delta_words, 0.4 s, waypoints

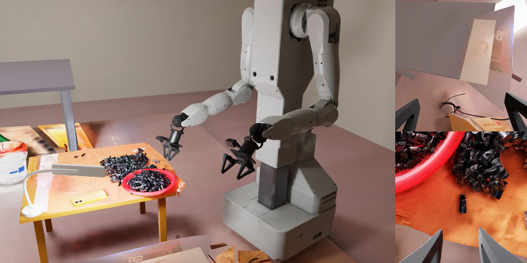R -164 812 1810, -34 91 -25, -57 1 82, 37. L 133 648 1288, -57 63 -53, -59 13 80, 89. Base. Camera 885, 0 34 94, 100 0 0

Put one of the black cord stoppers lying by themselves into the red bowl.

R left 18 down 38 near 7 tipaway 1 tipright 1 close 1 B500500500
